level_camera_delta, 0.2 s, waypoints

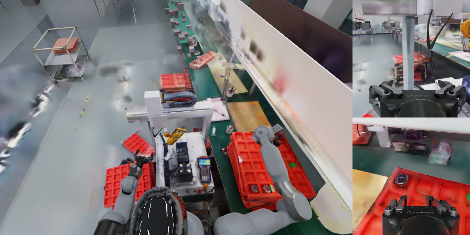R 655 966 589, 67 70 25, 33 2 -94, 41. L -244 1091 610, 19 26 95, 98 0 -20, 102. Camera 1282, -2 76 64, 100 2 0

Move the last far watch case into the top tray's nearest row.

R518497543500522495499
